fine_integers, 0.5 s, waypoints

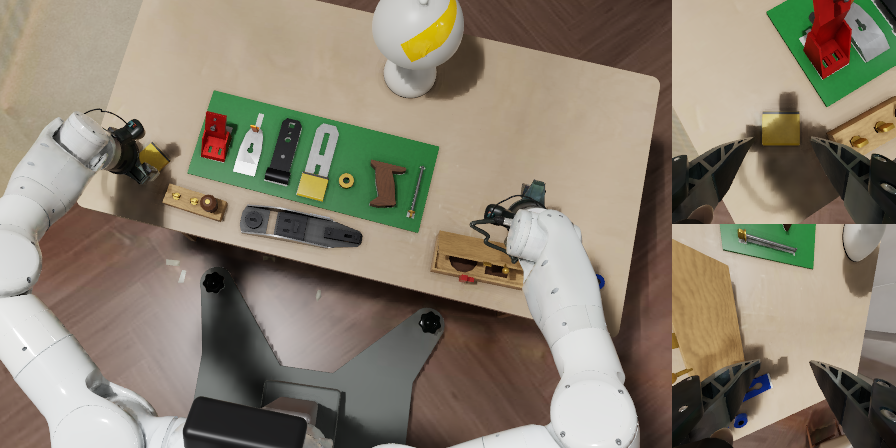R 518 -377 137, 40 -4 -92, 91 -6 40, 67. L 497 407 45, 22 -15 -96, -57 -82 0, 69. Camera 163 -93 1413, 20 5 -98, 20 -98 -1
51838,-37719,13660,20572,19147,3904,6746,49678,40685,4539,29024,-9045,3956,6908

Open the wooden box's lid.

45688,-34362,15218,19061,18379,5822,6736,49695,40670,4560,29021,-9016,3971,6988
